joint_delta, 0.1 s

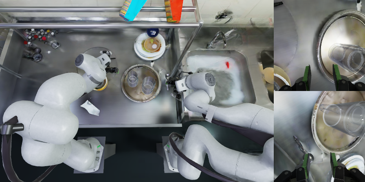R joints -112 47 92 -159 -52 156 -131, 425 -260 149, 26 41 -88, 30 83 47, 43. L joints -27 5 11 -139 -53 155 42, 528 134 156, 24 -40 -89, -22 -91 35, 44. Camera 46 -38 1140, 32 1 -95, 0 -100 -1

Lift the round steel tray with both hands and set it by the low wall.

R505499497502499501502501 L500498500499499500502501
